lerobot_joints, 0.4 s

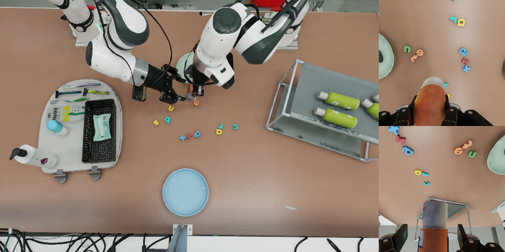R joints 18 15 24 -116 68 147 76, 469 3 259, 1 77 -64, -100 1 0, 75. L joints -19 18 -26 -100 -1 124 -133, 469 43 270, 0 -17 -98, 100 -1 0, 39. Camera 882 21 1035, -33 0 -95, 0 100 1
{"right_j1.pos": 18.3, "right_j2.pos": 14.7, "right_j3.pos": 23.9, "right_j4.pos": -115.9, "right_j5.pos": 68.5, "right_j6.pos": 147.5, "right_j7.pos": 75.6, "right_grip.pos": 84, "left_j1.pos": -19.1, "left_j2.pos": 18.0, "left_j3.pos": -26.0, "left_j4.pos": -99.8, "left_j5.pos": -1.4, "left_j6.pos": 124.2, "left_j7.pos": -133.1, "left_grip.pos": 44}

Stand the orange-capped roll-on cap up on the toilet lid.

{"right_j1.pos": 18.7, "right_j2.pos": 16.5, "right_j3.pos": 24.7, "right_j4.pos": -115.0, "right_j5.pos": 68.7, "right_j6.pos": 148.9, "right_j7.pos": 75.0, "right_grip.pos": 84, "left_j1.pos": -19.0, "left_j2.pos": 17.9, "left_j3.pos": -26.1, "left_j4.pos": -99.9, "left_j5.pos": -1.5, "left_j6.pos": 124.2, "left_j7.pos": -132.9, "left_grip.pos": 0}
